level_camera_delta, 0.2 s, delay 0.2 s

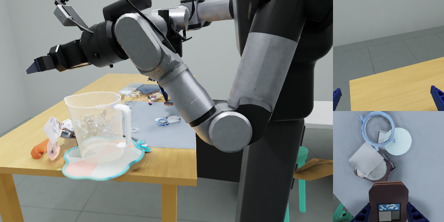R 17 276 874, 1 100 -1, -84 1 54, 40. L -297 106 611, -90 27 34, 36 2 93, 103. Camera 346, 0 34 94, 100 0 0

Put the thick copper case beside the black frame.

R498497504501500502489
